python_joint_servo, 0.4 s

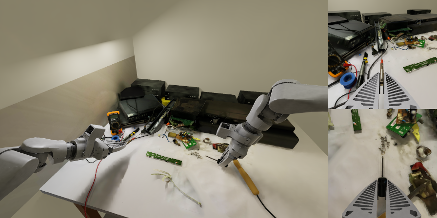R joints 21 -77 -107 -126 57 -63 24, 279 -248 32, 10 18 -98, 88 -48 0, 21. L joints 95 41 -19 -128 -25 45 -37, 350 236 72, 64 -50 -59, -62 -78 -1, 9. Base. Camera -115 28 586, 84 0 -54, 0 -100 0
right.servo_j([0.369, -1.336, -1.862, -2.205, 0.991, -1.100, 0.414])
right.gripper.move(0.021)
left.servo_j([1.667, 0.722, -0.337, -2.229, -0.438, 0.789, -0.646])
left.gripper.move(0.009)
base.move(0.000, 0.000, 0.000)

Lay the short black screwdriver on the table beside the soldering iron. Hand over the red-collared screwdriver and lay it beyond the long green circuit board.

right.servo_j([0.351, -1.338, -1.870, -2.193, 0.981, -1.080, 0.406])
right.gripper.move(0.044)
left.gripper.move(0.000)
